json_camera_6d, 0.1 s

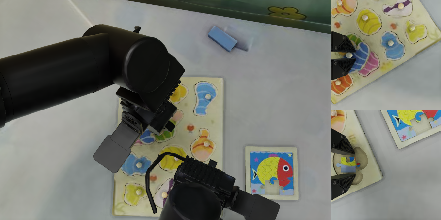R 68 165 1007, 1 20 98, -42 89 -18, 36. L -30 27 996, -2 20 98, -82 -57 10, 11. Camera 1035, 0 -20 -98
{"right": {"position": [0.068, 0.165, 1.007], "rotation": [0.908, 0.409, -0.091, -0.419, 0.890, -0.180], "gripper": 0.036}, "left": {"position": [-0.030, 0.027, 0.996], "rotation": [-0.574, 0.799, -0.178, -0.819, -0.565, 0.101], "gripper": 0.011}}

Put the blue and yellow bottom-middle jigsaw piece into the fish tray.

{"right": {"position": [0.066, 0.165, 1.009], "rotation": [0.907, 0.413, -0.089, -0.422, 0.888, -0.181], "gripper": 0.036}, "left": {"position": [-0.030, 0.027, 0.996], "rotation": [-0.574, 0.799, -0.177, -0.819, -0.565, 0.101], "gripper": 0.009}}
